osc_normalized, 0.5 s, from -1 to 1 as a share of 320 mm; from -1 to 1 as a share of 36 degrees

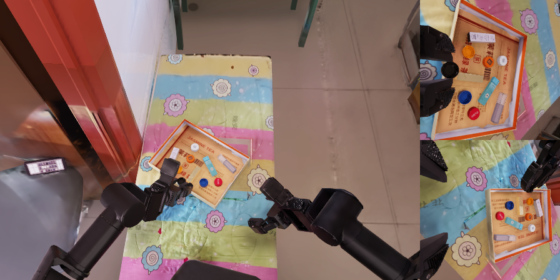R 426 -119 114, 33 47 -82, 82 -57 0, 82. L 523 141 63, 60 -23 -77, -36 -93 0, 29. Camera 42 7 1267, 48 3 -88, 6 -100 0

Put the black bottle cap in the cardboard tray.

[0.000, 0.000, 0.000, 0.000, 0.000, 0.000, -1.00, 0.406, 0.034, -0.052, -0.009, 0.009, 0.137, 1.00]
